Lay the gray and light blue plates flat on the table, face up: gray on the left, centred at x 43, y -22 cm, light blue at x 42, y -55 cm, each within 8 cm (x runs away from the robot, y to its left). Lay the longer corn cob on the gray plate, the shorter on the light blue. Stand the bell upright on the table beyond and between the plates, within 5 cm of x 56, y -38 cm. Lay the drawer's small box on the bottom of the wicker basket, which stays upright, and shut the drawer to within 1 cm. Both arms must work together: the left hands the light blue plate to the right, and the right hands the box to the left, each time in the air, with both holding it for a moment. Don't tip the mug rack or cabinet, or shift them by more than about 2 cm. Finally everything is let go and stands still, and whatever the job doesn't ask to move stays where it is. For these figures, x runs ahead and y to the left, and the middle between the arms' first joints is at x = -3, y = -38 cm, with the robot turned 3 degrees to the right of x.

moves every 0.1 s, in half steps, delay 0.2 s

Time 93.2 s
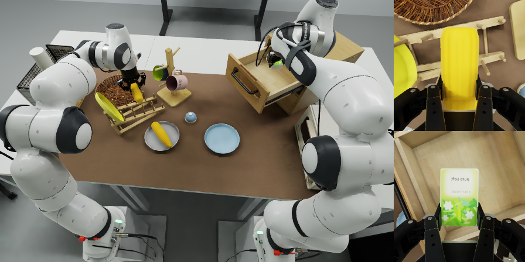C557 R587664441492594533599504513050e587612300 L421707438499600497590502543042e401618324

L545500437506524496490
L548502436506528496490
L550504435506532496490
L560508428506536496490
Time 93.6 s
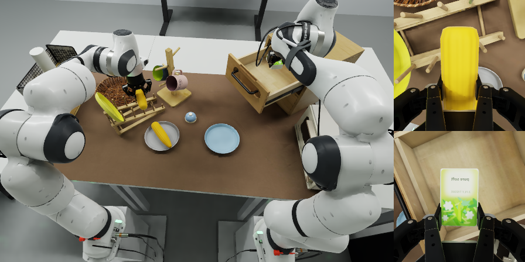C557 R587664441492594533599504513050e587612300 L429707429499600497594503534042e400615318

L546506444508530497490
L553506449508532497490
L558508451506534496490
L569512452506538496490
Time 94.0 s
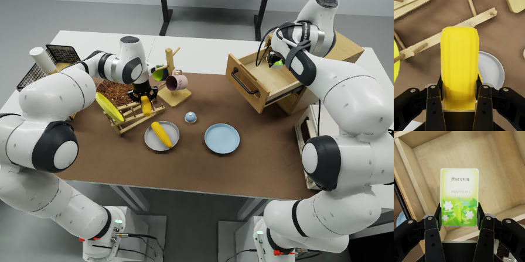C557 R587664441492594533599504513050e587612300 L437709420498600497598502521042e399614313

L579514454506540496490
L586516459506542496490
L587516462506542496490
L588518469506542496490
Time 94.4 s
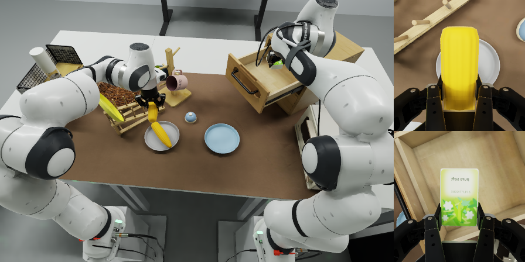C557 R587664441492594533599504513050e587612300 L447711413499600497600502505042e400613310

L591520477506540496490
L593524482505540498490
L569520493503530497490
L572522499503530497490
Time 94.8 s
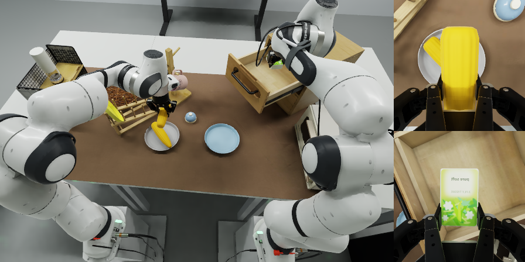C557 R587664441492594533599504513050e587612300 L460713407499600498599501486042e402613309

L579520504503532497490
L594520504503536497490
L581516505503530497490
L585518506503532497490
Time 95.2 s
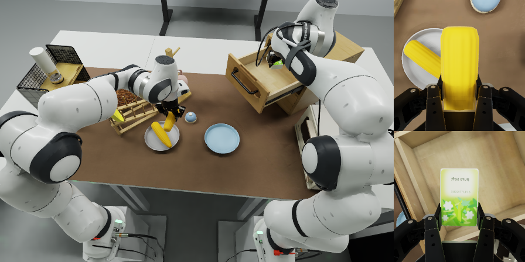C557 R587664441492594533599504513050e587612300 L470716404499600498596501473042e405614311

L588520508503534497490
L598522506503536497490
L582518508502530496490
L586520507502530496490
